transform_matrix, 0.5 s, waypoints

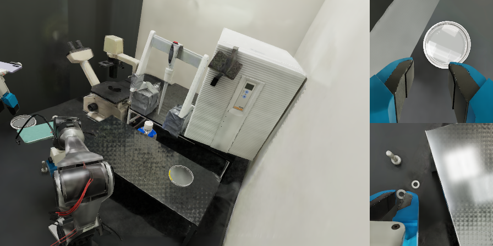R 149 -31 65, 15 33 -93, 93 -37 1, 16. L 250 382 97, 27 13 -95, 39 -92 -1, 44. Camera -242 -525 782, 82 19 -54, 38 -88 27
right matrix: 0.343 0.928 0.147 0.149 0.868 -0.373 0.329 -0.031 0.360 0.015 -0.933 0.065; gripper: 0.016
left matrix: 0.881 0.387 0.273 0.250 0.366 -0.922 0.126 0.382 0.300 -0.011 -0.954 0.097; gripper: 0.044

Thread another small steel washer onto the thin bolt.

right matrix: 0.358 0.912 0.199 0.149 0.803 -0.410 0.433 0.012 0.477 0.005 -0.879 0.082; gripper: 0.001
left matrix: 0.881 0.386 0.274 0.250 0.365 -0.922 0.127 0.383 0.302 -0.012 -0.953 0.097
